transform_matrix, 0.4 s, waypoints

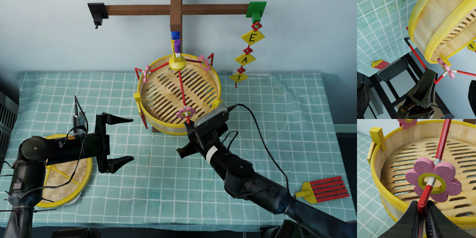R 287 -31 276, 76 45 -46, 52 -85 3, 6. L 238 131 298, 33 -77 -54, 83 -3 55, 94. Camera 0 -10 949, 41 1 -91, 0 -100 -1
right matrix: 0.381 0.523 0.763 0.287 0.260 -0.852 0.454 -0.031 0.887 0.026 -0.461 0.276; gripper: 0.006
left matrix: 0.443 0.833 0.331 0.238 0.632 -0.028 -0.775 0.131 -0.636 0.552 -0.539 0.298; gripper: 0.094

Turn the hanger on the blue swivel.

right matrix: 0.304 0.761 0.573 0.357 0.360 -0.649 0.670 -0.118 0.882 0.002 -0.471 0.275; gripper: 0.000
left matrix: 0.443 0.833 0.331 0.238 0.632 -0.029 -0.774 0.131 -0.635 0.552 -0.540 0.298
